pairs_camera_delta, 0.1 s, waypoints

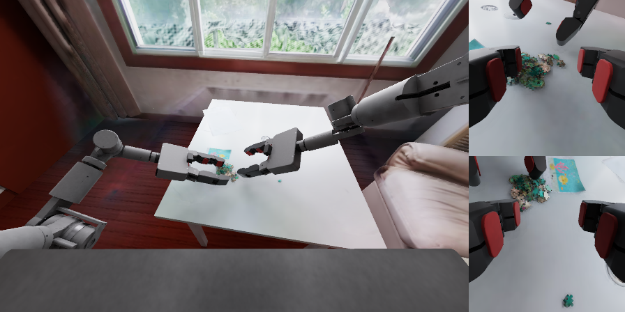R 53 32 793, -64 22 74, 30 -81 50, 106. L -54 70 769, 89 21 41, 18 65 -74, 106. Base. Camera 665, 0 -67 -75

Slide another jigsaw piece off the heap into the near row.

R: position x=-33 y=+6 z=+3 rotation rx=-0.3 ry=+0.0 rz=-0.1 | L: position x=-1 y=+4 z=+2 rotation rx=-2.1 ry=-0.9 rz=+0.2 | base forward=+0 left=+0 turn_left=+0.0
